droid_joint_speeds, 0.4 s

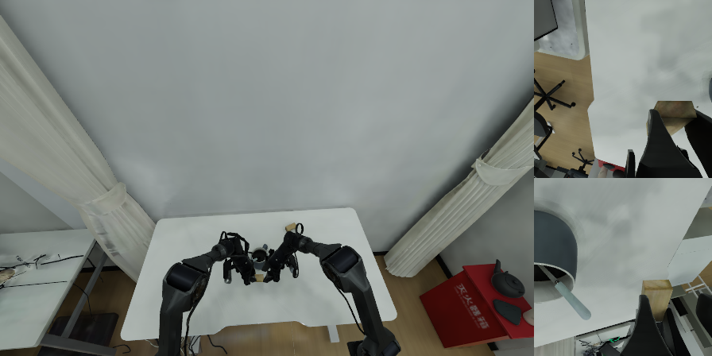R joints 28 129 -79 47 52 87, 295 9 157, -25 51 -82, -97 -5 25, 47. L joints -25 122 -75 -27 52 -104, 297 68 146, -21 -31 -93, 97 7 -25, 28. Camera -43 17 1117, 68 -4 -73, -8 -100 -1

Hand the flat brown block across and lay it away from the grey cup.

[-0.22, 0.10, -0.23, -0.17, 0.05, -0.08, 0.53, 0.25, 0.00, 0.03, -0.07, -0.01, 0.30, 0.88]
